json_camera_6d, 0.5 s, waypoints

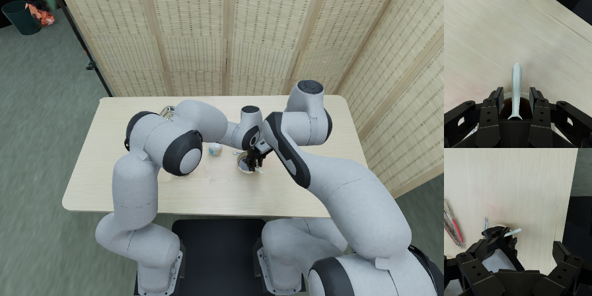R 239 -2 932, 0 50 86, 3 86 -50, 85. L 165 86 1147, 17 72 67, -80 49 -33, 35. Camera 1106, 2 -52 -85
{"right": {"position": [0.239, -0.002, 0.932], "rotation": [0.999, -0.029, 0.018, 0.034, 0.863, -0.504], "gripper": 0.085}, "left": {"position": [0.165, 0.086, 1.147], "rotation": [0.569, 0.485, -0.664, -0.805, 0.493, -0.330], "gripper": 0.035}}

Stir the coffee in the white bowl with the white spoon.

{"right": {"position": [0.239, -0.002, 0.932], "rotation": [0.999, -0.029, 0.018, 0.034, 0.863, -0.504], "gripper": 0.085}, "left": {"position": [0.125, 0.003, 1.120], "rotation": [0.564, 0.480, -0.672, -0.808, 0.490, -0.328], "gripper": 0.085}}
